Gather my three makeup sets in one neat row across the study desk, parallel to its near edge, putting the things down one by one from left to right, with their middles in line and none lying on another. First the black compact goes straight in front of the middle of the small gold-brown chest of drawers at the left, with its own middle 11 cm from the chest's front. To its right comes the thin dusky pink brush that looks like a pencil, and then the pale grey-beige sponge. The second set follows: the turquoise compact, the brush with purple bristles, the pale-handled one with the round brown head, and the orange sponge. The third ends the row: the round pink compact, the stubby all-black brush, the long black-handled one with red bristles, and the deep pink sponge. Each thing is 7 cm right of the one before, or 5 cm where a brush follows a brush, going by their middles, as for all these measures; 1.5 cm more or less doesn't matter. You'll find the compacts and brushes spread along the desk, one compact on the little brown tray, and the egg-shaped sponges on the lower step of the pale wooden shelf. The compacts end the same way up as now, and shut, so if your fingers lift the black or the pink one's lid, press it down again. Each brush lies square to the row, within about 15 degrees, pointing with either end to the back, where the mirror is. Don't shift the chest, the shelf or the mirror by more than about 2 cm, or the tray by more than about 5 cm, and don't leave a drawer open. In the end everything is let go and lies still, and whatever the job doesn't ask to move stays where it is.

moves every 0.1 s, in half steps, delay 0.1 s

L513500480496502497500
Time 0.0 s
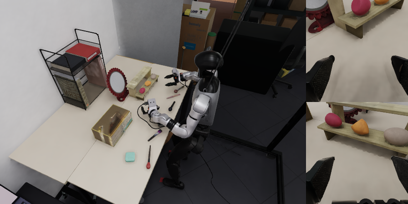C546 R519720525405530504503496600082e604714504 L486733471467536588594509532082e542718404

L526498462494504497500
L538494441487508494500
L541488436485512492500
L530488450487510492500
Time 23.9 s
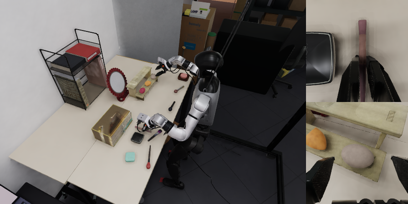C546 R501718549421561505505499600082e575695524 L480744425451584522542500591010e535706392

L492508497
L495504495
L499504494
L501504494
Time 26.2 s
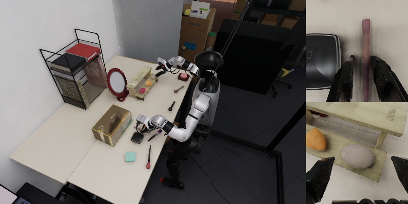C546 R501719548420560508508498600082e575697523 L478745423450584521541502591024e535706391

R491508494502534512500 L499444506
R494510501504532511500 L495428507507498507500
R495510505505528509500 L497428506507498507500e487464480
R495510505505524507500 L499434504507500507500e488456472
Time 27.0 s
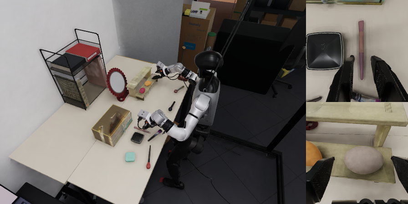C546 R498723547420552530535499594082e573708514 L482734423453586521542501591024e533700387

R488520500 L487480506505498507500
R487518496 L487480506505498507500e497484491
R486516498502500500500 L489484504503498507500e497484491
R486518498 L495490503
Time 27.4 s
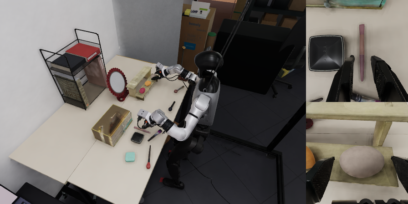C546 R497726548421552532537499593082e572708513 L481733423451584521541501591024e532699387

R488514496502502500500 L501498508
R493510495
R495504493
R497502495
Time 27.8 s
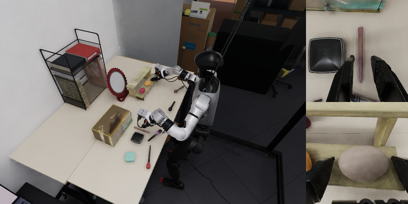C546 R496728549421551533538499592082e571708512 L480732424450584522542501591024e532698387

R497502495
R497502495
R497502495
R499500496
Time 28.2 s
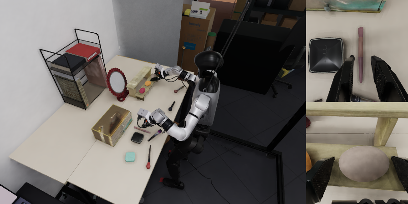C546 R495728548421551533538499592082e571708512 L480732424450584522542501591024e532698386

hold
hold
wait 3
R500502500500500500461 L500500498500500500540
R500502500500500500461 L500500500500500500540
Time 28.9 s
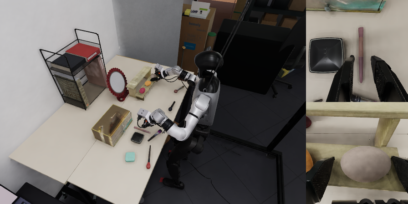C546 R495728548421551533538498593075e571709512 L480732424450584522542501591031e532698386

R500502500500500500475 L500500500500500500536
R502502500500500500491 L498500500500500500517
R502502502500500500491 L500500500500500500507
R502502502500500498491
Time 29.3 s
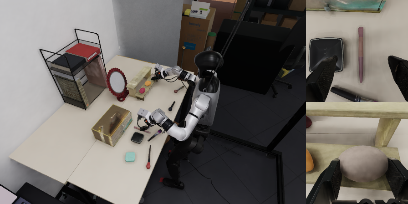C546 R495728548421551533538498593053e571709512 L481732424450584522542501591073e532698386

R500500502
R502502502
R506482499 L494500473502496502500
R509466497 L490500448503492505500
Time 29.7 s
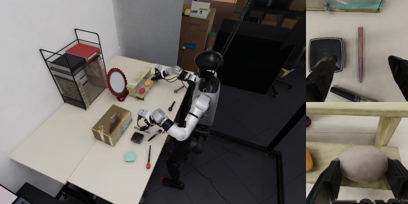C546 R495728548421552533538498593053e571708512 L481732423450584523542500591074e533698386

R512448490500498502490 L482496422504482513500
R510442485497496504490 L477490417505478521500
R509448483 L477486431505480521500
R500466460500488502490 L473482431504480523500
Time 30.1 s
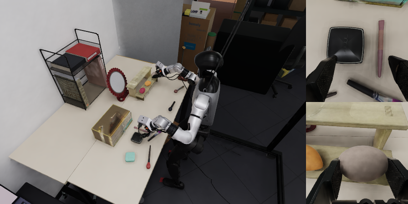C546 R497721546421552532536497593053e571708513 L480734411445581520533499594074e540698381

R494480434500480502490 L473484427504478523500
R491486430500476502490 L477486429502480523500
R492496422498474500490 L477486429502480523500
R491500418498472498490 L478490423500478522500
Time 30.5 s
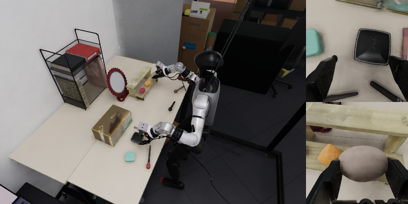C546 R496717537418551525527497596053e571708513 L477733400435575515522500598074e547699378

R492502422498476500490 L480492426501478520500
R492504422498474500490 L478494423501478520500
R491504418498472500490 L479496420501478520500
R492504426498474500490 L482500424499478518500
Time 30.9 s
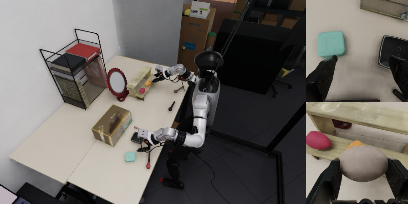C546 R495717525415551513513497599053e571709511 L474733388426567508510499599074e551700377

R491506419498474498490 L482502434498484514500
R491504416498474500490 L482506446496490510500
R492504422498476500490 L485510453497492506500
R490502421500474500490 L492506472
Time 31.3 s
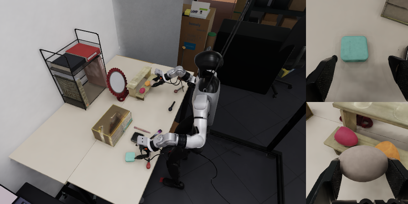C546 R493718511414552499498498600053e570710509 L471734378421561501501499600074e553700377

R489504417500472500490 L498502486
R490502421498474500490 L501500494
R491502419498474502490 L501500494
R489502415498472502490 L501500494
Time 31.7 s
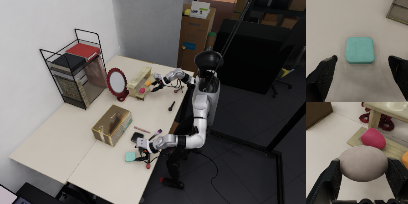C546 R491719499416552488484497599053e568711508 L470735376421561500500499600074e552701377

R490504421498474502490e487494496 L501500494
R490506423498474500490e483494495 L501500494
R491510418498472500490 L501500496
R490508425498476500490
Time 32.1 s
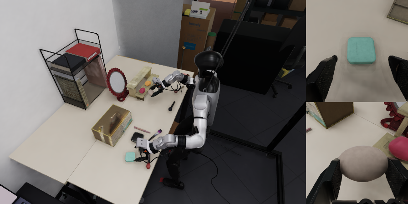C546 R490719485418552474468497595053e565710506 L470735376420561500499500600074e552700377

R490510423498476500490
R490512421498474500490
R491512428498476500490
R491512428500476500490
